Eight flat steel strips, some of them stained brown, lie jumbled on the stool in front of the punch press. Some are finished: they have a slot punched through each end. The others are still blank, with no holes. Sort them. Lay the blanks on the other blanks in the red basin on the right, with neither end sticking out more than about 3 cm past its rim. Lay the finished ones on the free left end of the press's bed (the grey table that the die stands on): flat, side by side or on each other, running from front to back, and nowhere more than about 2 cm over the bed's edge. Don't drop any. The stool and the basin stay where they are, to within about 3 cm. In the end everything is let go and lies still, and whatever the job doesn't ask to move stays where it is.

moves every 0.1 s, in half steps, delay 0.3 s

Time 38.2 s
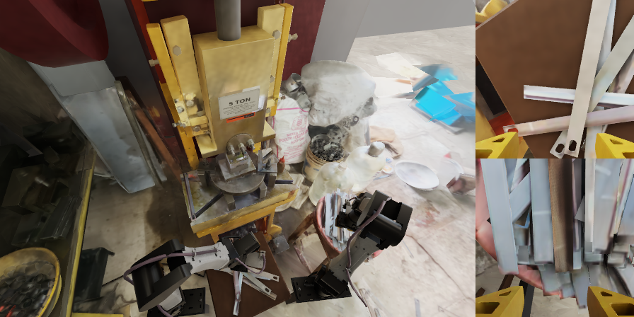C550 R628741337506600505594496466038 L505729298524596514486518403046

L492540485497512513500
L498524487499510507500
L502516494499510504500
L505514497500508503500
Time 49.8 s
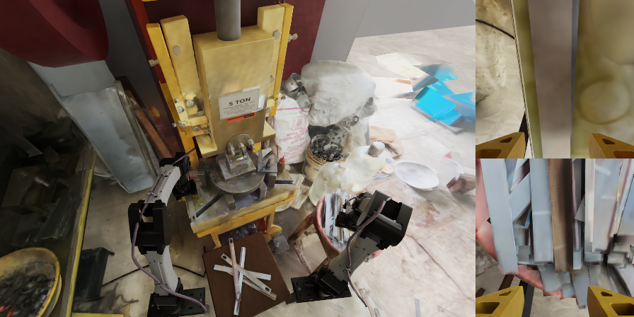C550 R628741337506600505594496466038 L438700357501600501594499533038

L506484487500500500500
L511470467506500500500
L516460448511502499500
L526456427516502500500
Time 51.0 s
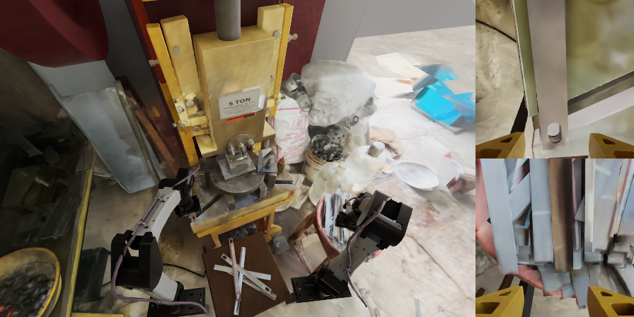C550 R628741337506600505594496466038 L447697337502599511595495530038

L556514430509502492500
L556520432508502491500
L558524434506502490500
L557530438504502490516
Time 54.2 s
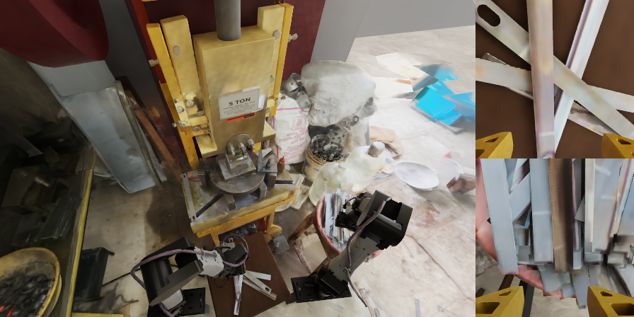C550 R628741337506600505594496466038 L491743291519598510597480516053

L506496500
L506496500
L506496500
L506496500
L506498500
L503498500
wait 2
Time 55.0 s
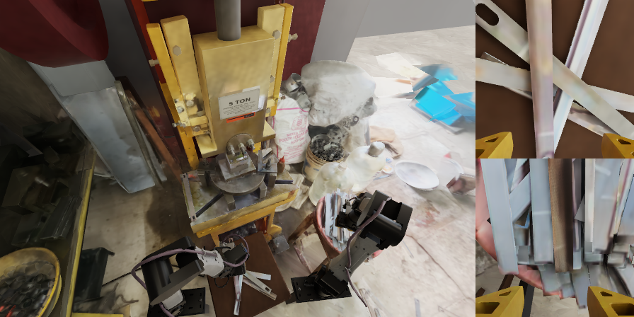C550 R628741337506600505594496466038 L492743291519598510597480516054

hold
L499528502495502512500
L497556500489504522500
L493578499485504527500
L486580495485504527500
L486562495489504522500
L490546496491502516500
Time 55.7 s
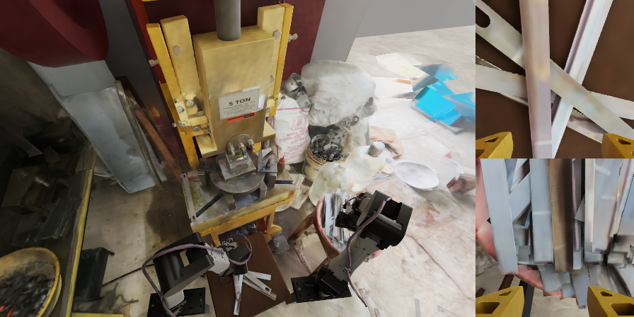C550 R628741337506600505594496466038 L493748292513599507598486516054

L490526496495502509500
L487516497496502507500
L484510494498502506500
L486508495498502506500
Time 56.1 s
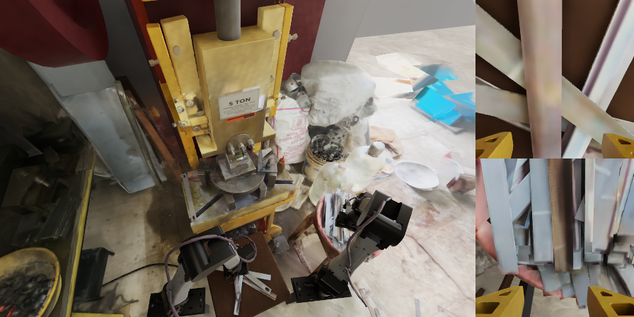C550 R628741337506600505594496466038 L493757292504600501599496516054

L484512494496502507500
L484518494496502507500
L487520497496502507500
L490518496496502507500
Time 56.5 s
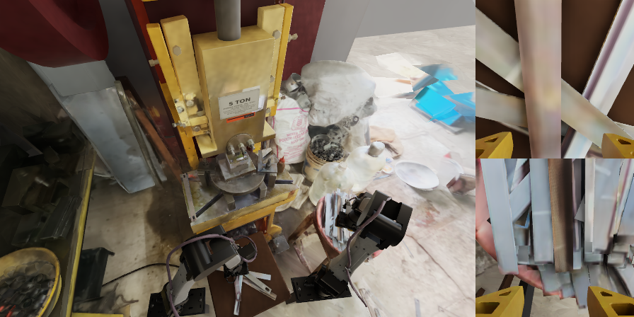C550 R628741337506600505594496466038 L493758292503600500599496516054

L491516498498502506500
L491516498498502506500
L489514498498500506500
L490512496498500506500
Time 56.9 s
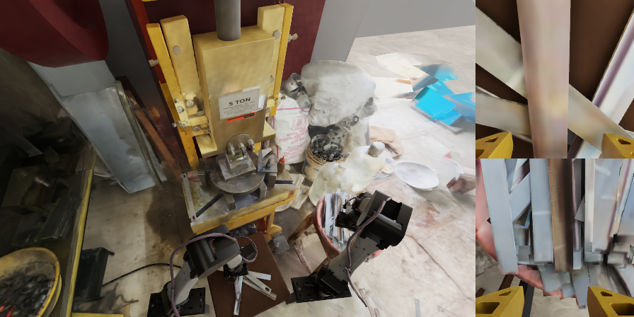C550 R628741337506600505594496466038 L493760292501600499599499515054

L490512496498500506460
L490510496498500506460
L480512493499500507467
L477512493499500507480
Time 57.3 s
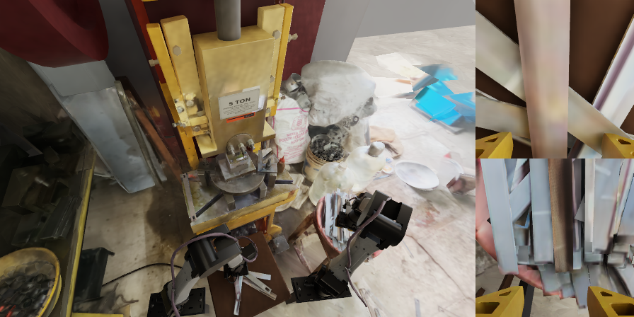C550 R628741337506600505594496466038 L493761292501600498599499515044

L474510493498500509480
L475510492498500509480
L475500492498500509490
L478488494499500507490
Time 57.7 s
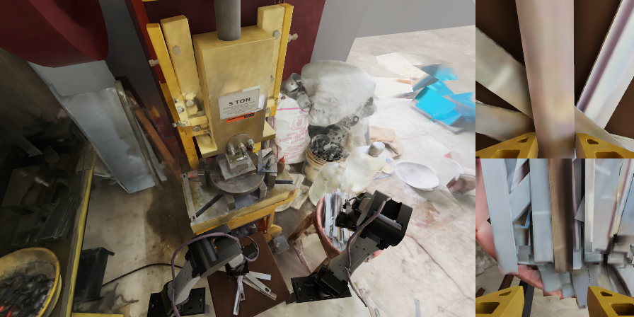C550 R628741337506600505594496466038 L495761292502600499599498515021

L478466494499500507490
L481444494499500507490
L503420500
L532402509511500488490
L543408506510500485490
L547420501510500485490
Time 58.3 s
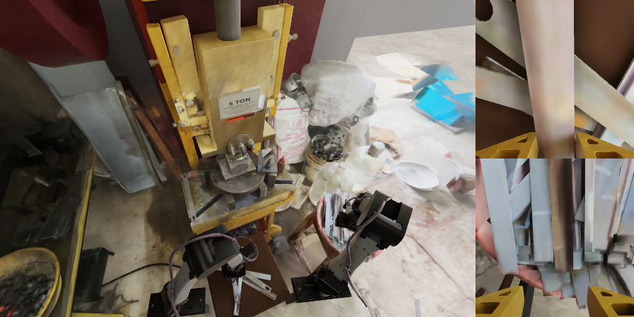C550 R628741337506600505594496466038 L489757289494600494599507515021

L539446504508498488490
L535462512508496488490
L529472515508496488490
L528474514508496488490
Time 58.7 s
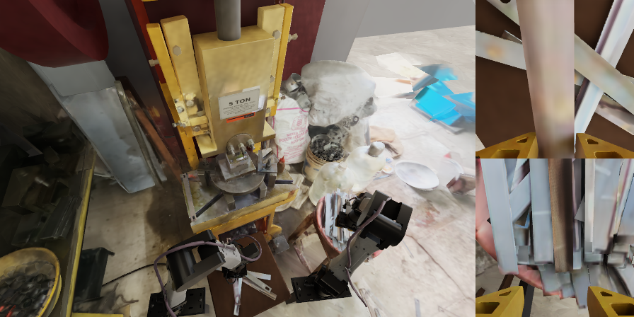C550 R628741337506600505594496466038 L491746287495600495599506513021

L528474514506496490490
L526474512506496490490
L522478511505498491490
L513488506504500495490
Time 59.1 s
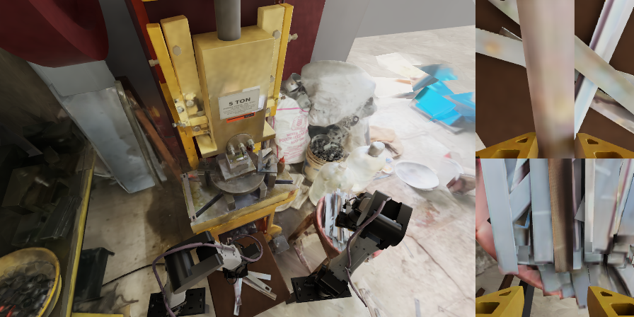C550 R628741337506600505594496466038 L492745287496600496599505514021

L505494504
hold
hold
hold
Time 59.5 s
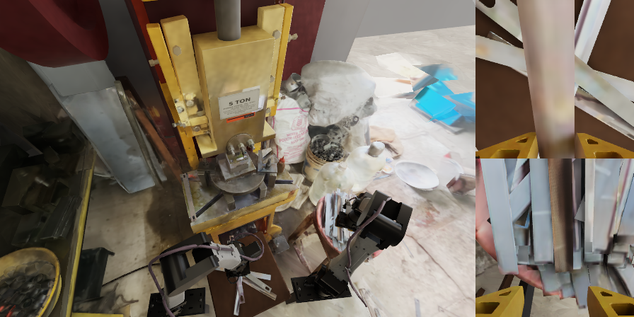C550 R628741337506600505594496466038 L495743289500600498599501515021

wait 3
L498484499501502498490
L495466496
L495438493502506494490
L492422491504508493490
L488404492504510490490
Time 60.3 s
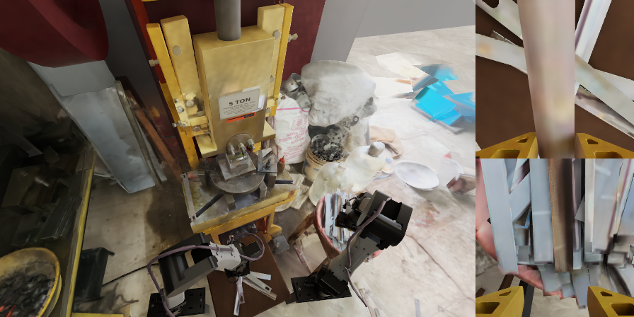C550 R628741337506600505594496466038 L494741289499600499599501515021

L482392493506512490490
L479386500508512488490
L472384508508510488490
L459396523508508488490
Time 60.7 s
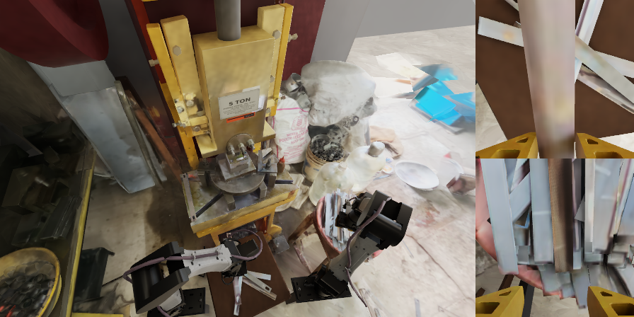C550 R628741337506600505594496466038 L492728287501600500599499513021

L446410538508504491490
L444434546508502494490
L444454549508504497490
L463476537506506500490
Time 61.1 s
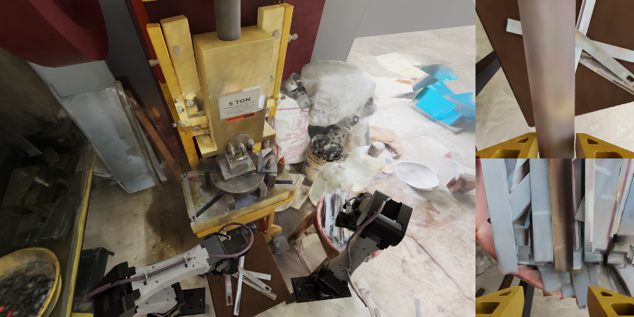C550 R628741337506600505594496466038 L486708286506600503599494510021

L462484541504506501490
L454488550503502503490
L446488562503500503490
L446490565503502503490
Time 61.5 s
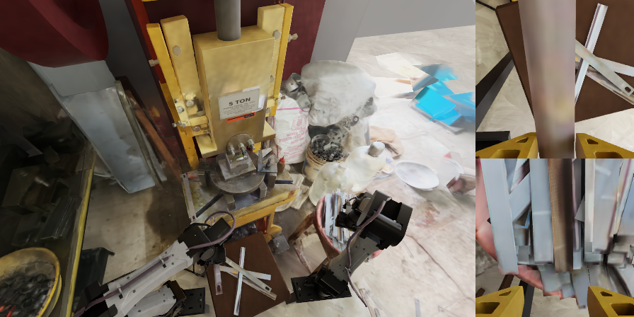C550 R628741337506600505594496466038 L475698294509599507599490513021

L448496566502502504490
L449502567498502506490
L452506570496502507490
L455506572496504505490
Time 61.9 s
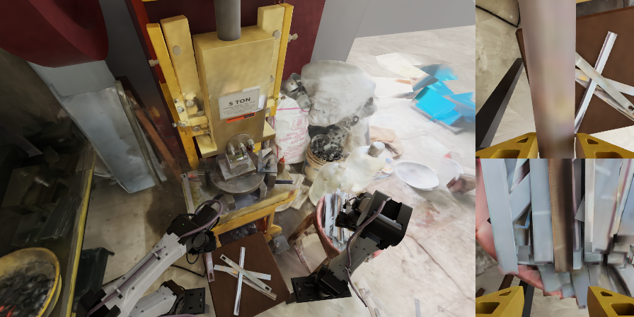C550 R628741337506600505594496466038 L466695303507599511598491519021

L457506577497502503490
L457506579497502503490
L460508582496502502490
L460508582496500502490
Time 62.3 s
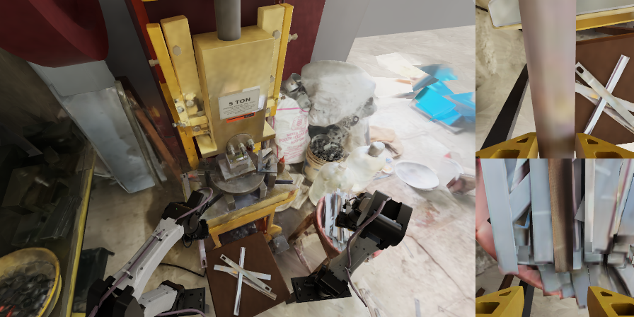C550 R628741337506600505594496466038 L458695312504599509597494523021

L462510583494500500490
L463510582494500500490
L464512583492500501490
L466516579492498501490
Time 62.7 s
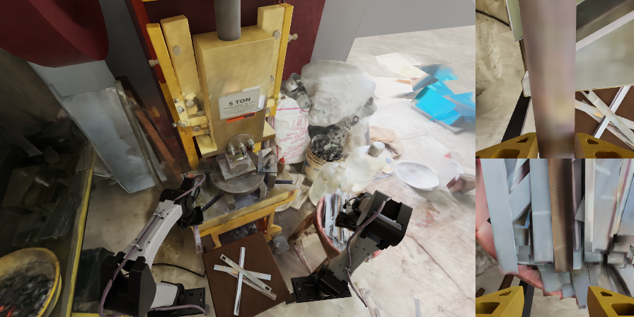C550 R628741337506600505594496466038 L451695325502600508597496526021

L466518579490498499490
L466520579489498501490
L470524574490498499490
L474530570490498499490
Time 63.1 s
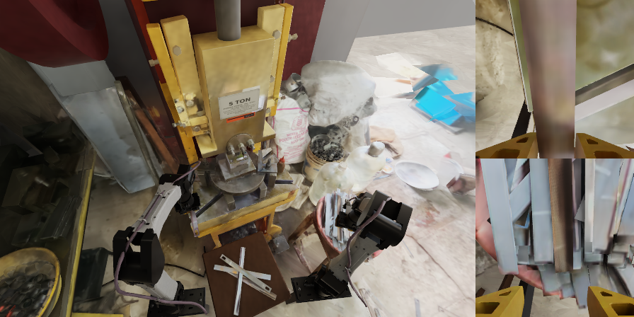C550 R628741337506600505594496466038 L446695341501600506596497529021

L478534553490500499490
L482538542491500498490
L485538527491500498490
L487538518493500499490
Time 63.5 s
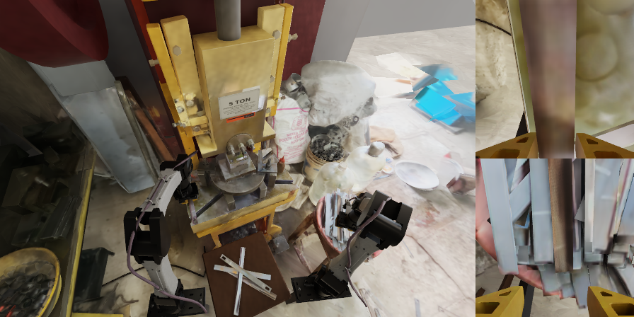C550 R628741337506600505594496466038 L442696353501600503595499531021

L491536511493500499490
L491534508494500498490
L490530505496500499518
L490526505496500499518
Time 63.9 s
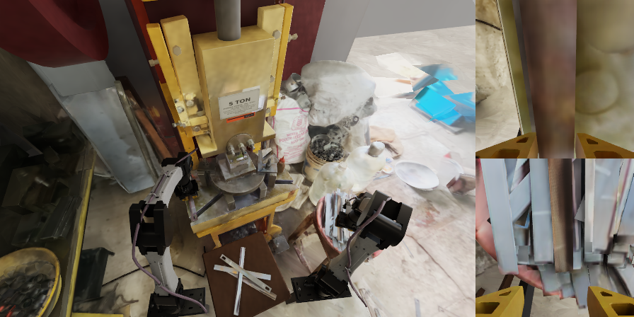C550 R628741337506600505594496466038 L441699357501600500595499531021

L490526505496500499515
L490526502
L490526502
L490526502
